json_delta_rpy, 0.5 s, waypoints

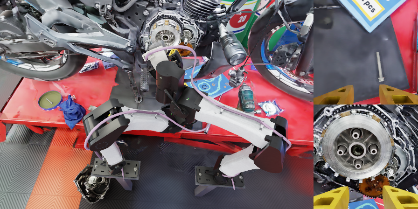R 299 34 422, 100 0 -1, 0 -86 51, 31. L 239 -68 99, 62 -28 -73, -19 -96 21, 24. Camera -197 41 856, 55 3 -84, 8 -100 1

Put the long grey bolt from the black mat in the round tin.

{"right": {"position": {"x": 0.9, "y": 2.4, "z": -5.0}, "rotation": {"roll": -0.9, "pitch": 0.4, "yaw": 0.3}, "grip": 0.34}, "left": {"position": {"x": -3.8, "y": -33.7, "z": -21.9}, "rotation": {"roll": 8.7, "pitch": 0.2, "yaw": 4.1}, "grip": 0.26}}
